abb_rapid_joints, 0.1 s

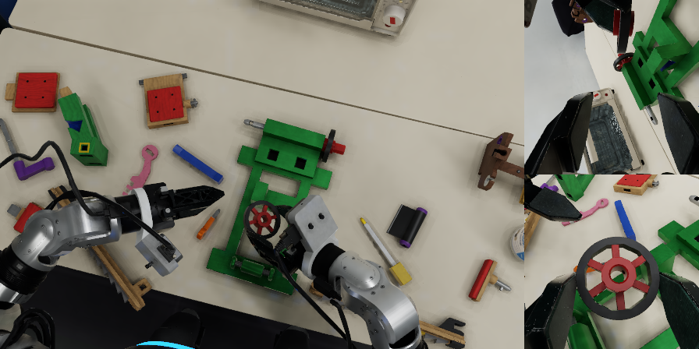R joints -32 -34 2 -33 63 71 13, 260 -20 100, 36 82 -44, 81 -52 -29, 55. L joints -23 63 -8 -22 22 -33 -33, 271 63 126, 45 -80 -40, -13 38 -92, 48. Camera 143 -40 808, 25 6 -97, 23 -97 0
T_ROB_R: MoveAbsJ [-32.1,-33.8,2.0,-32.8,63.3,71.0,13.0], vmax, fine, tool0;
T_ROB_R: g_MoveTo 55.0;
T_ROB_L: MoveAbsJ [-23.0,63.5,-8.1,-21.6,21.9,-32.9,-33.1], vmax, fine, tool0;
T_ROB_L: g_MoveTo 48.2;

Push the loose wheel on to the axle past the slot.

T_ROB_R: MoveAbsJ [-32.0,-33.7,2.0,-32.6,63.3,71.0,12.8], vmax, fine, tool0;
T_ROB_R: g_MoveTo 14.2;
T_ROB_L: MoveAbsJ [-23.6,62.7,-9.0,-22.0,23.5,-35.2,-32.0], vmax, fine, tool0;
T_ROB_L: g_MoveTo 48.1;
